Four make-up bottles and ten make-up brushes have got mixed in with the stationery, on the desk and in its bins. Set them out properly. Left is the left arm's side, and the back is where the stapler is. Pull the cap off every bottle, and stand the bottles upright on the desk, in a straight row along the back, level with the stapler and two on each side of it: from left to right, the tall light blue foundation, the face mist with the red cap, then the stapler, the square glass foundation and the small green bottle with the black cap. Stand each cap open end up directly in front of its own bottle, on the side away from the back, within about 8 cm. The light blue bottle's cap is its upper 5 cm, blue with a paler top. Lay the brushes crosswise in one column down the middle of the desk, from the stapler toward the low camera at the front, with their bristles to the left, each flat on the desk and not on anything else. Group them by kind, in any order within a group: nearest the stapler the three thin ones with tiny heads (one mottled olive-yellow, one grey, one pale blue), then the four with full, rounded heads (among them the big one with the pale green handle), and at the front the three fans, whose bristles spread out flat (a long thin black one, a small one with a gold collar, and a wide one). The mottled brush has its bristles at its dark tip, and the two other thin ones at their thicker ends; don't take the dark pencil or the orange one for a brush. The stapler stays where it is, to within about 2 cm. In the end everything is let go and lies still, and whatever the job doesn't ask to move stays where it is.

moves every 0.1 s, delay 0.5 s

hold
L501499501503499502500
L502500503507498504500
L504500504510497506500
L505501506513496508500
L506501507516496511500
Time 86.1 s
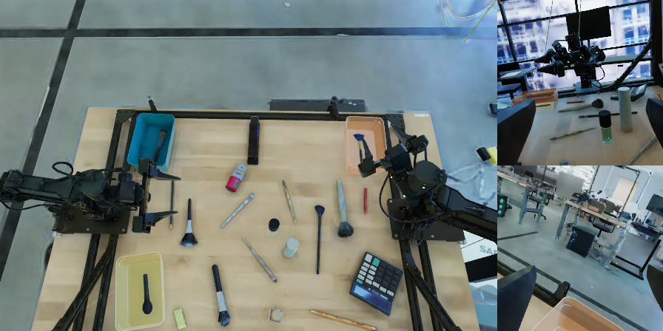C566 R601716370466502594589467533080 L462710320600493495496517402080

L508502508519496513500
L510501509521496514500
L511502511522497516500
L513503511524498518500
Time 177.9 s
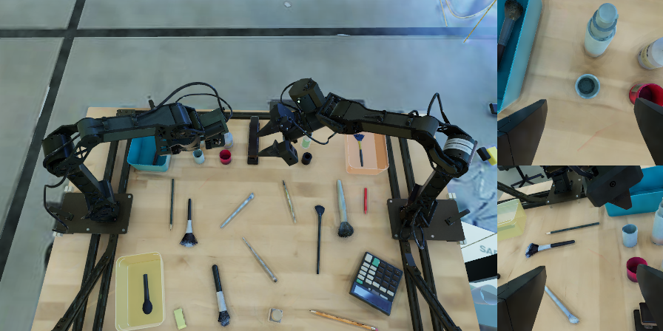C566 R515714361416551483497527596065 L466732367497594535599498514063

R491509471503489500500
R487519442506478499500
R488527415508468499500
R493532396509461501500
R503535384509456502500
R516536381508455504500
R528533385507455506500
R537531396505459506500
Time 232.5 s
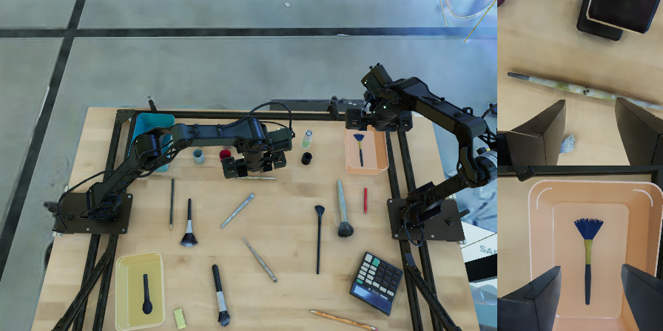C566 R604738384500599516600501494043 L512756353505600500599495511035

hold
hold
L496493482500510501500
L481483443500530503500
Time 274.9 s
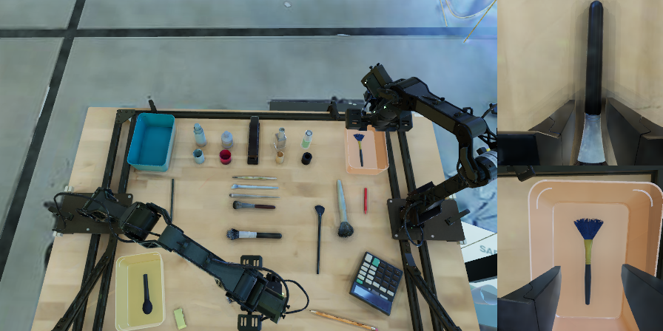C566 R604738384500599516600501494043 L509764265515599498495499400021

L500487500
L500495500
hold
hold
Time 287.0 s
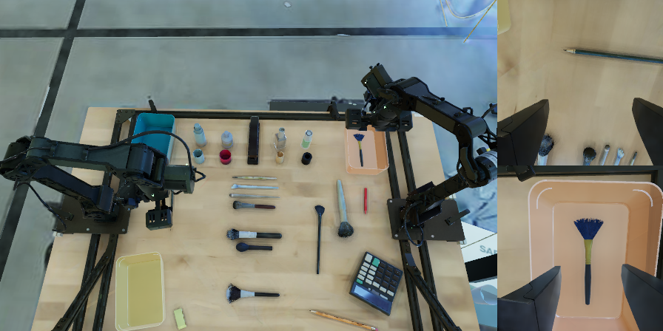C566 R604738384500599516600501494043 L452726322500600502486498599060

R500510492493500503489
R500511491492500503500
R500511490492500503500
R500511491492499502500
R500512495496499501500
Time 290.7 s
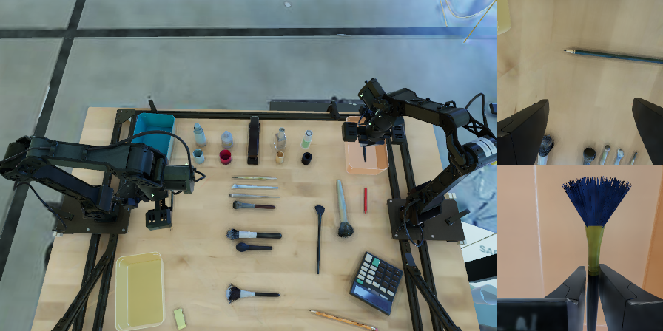C566 R604754378495600500600505494008 L452726322500600502486498599060

R500487500
R500484500
R500485500
R500485500
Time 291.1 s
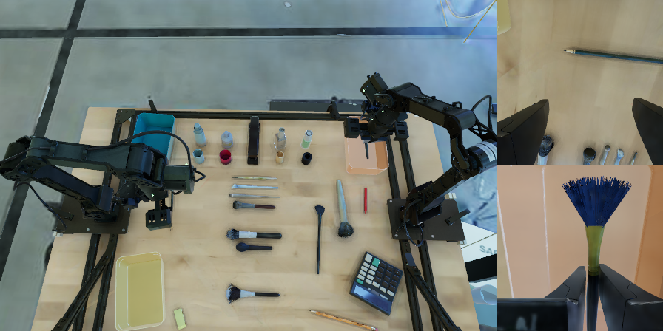C566 R604748378495600500600505494008 L452726322500600502486498599060

R500488500
R500495500
hold
hold
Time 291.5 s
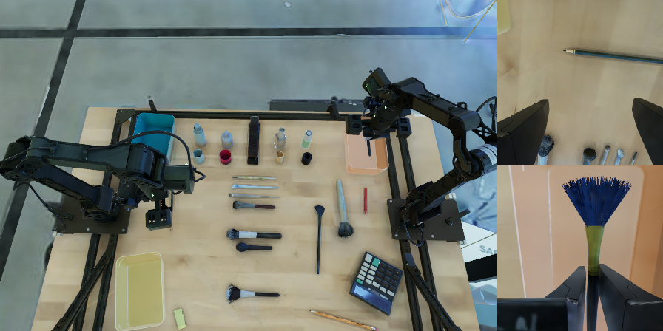C566 R604743378495600500600505494008 L452726322500600502486498599060

hold
hold
R497499501500498500493
R489498501500495500493
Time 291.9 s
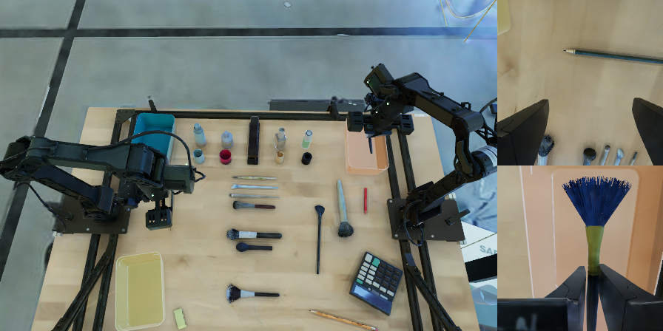C566 R604739378495600500600505494008 L452726322500600502486498599060

R479498502500492500493
R467497502501487500493
R455496500501483500493
R445496496501480500493
R437497489500477499493
R429498480501474499493
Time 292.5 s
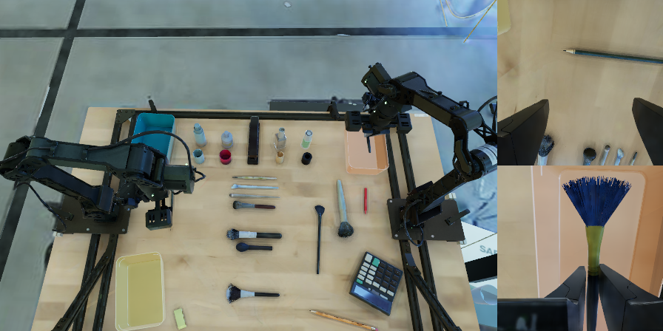C566 R601739379495600500600505498008 L452726322500600502486498599060

R424499470501472500493
R422502458501471500493
R422504447501470500493
R425507434501469499493
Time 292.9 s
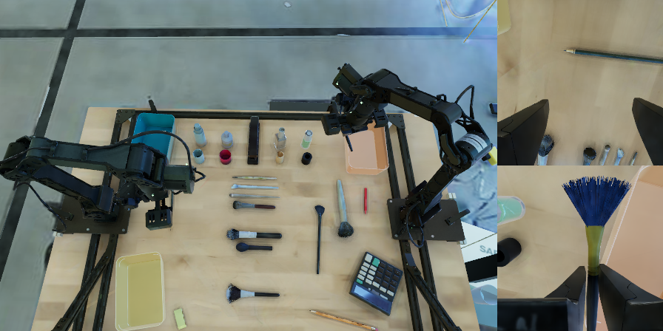C566 R582737379494600500597506522008 L452726322500600502486498599060

R432509424501470500493
R442511416501471500493
R452513411501472500493
R463513411501473500493
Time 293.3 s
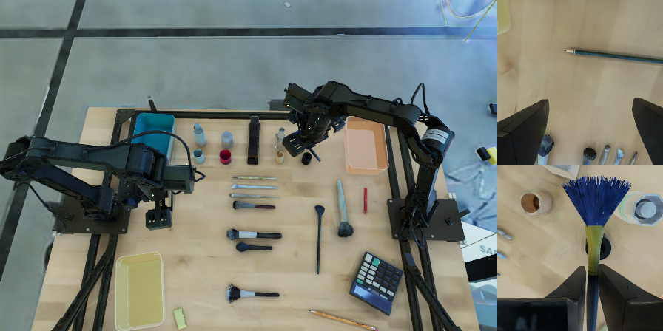C566 R551738367495600499581505558008 L452726322500600502486498599060

R474514413501475500493
R484513418501478500493
R491512428501481501493
R497510441501484501493
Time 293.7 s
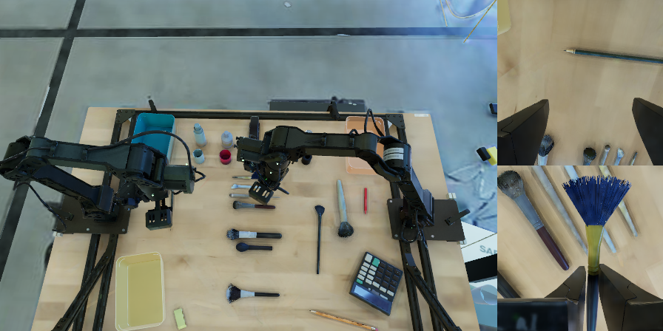C566 R524742338496600498551504586008 L452726322500600502486498599060

R500508457500489500493
R500505475500494500493
R500502491
hold
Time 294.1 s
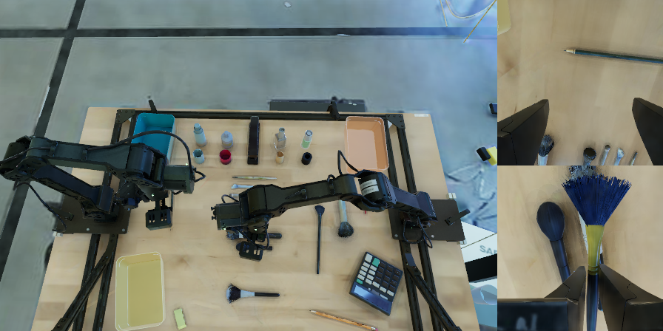C566 R513748305497600498519503598008 L452726322500600502486498599060

hold
hold
hold
hold
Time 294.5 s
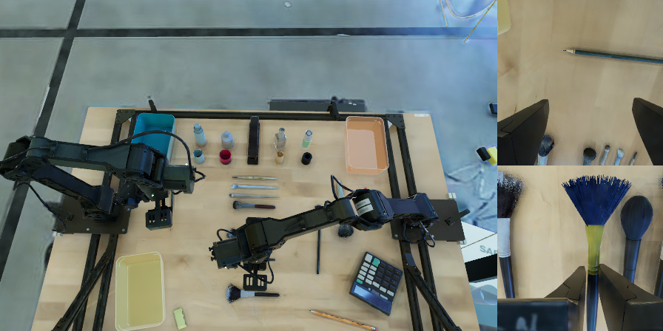C566 R512751290496600498505502600008 L452726322500600502486498599060

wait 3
R500507500
R500513500500500498493
R500515500
R499511500
R500513500501500499493
R500513500
R500512500501500499493
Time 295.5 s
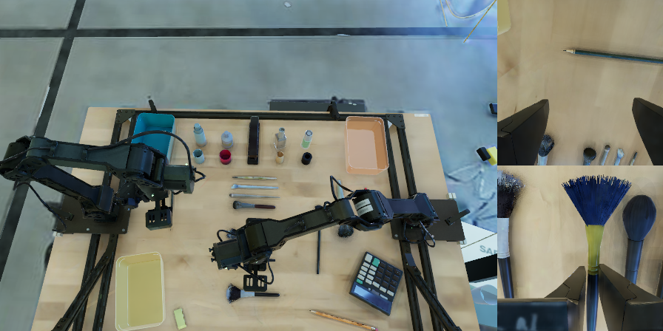C566 R512752290497600498505502600008 L452726322500600502486498599060

R500511500
R499508500500500499493
R500507499
R499507499
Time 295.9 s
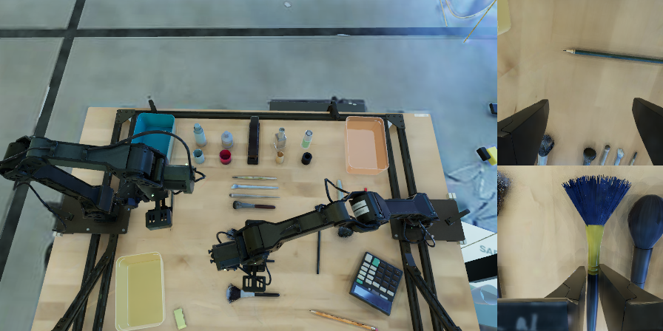C566 R512758290498600499506501600008 L452726322500600502486498599060

R500505500500500500514
R500502500500500500512
R500500500500500500509
hold
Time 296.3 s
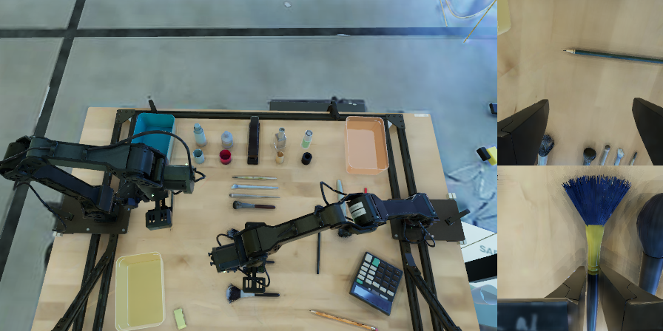C566 R512762290500600499505501600008 L452726322500600502486498599060

hold
hold
R500493500
R501488500
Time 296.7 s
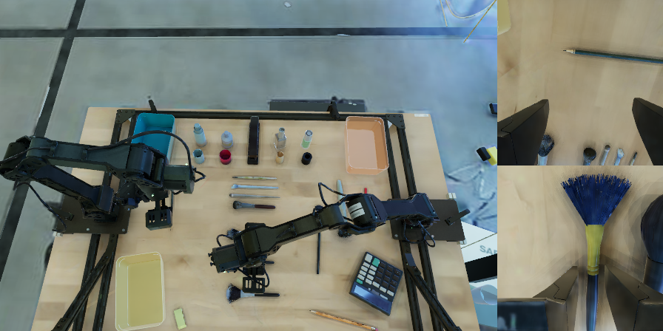C566 R512763290500600500505500600018 L452726322500600502486498599060

R501489500
R500490500500500500515
R499488500500500500515
R501486500500500500509
R501493500
hold
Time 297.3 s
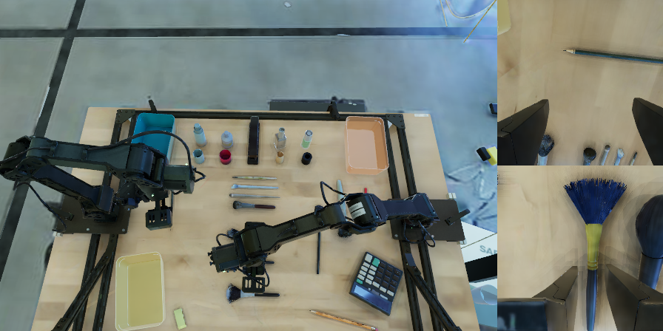C566 R512760290500600499505501600018 L452726322500600502486498599060

hold
hold
hold
hold
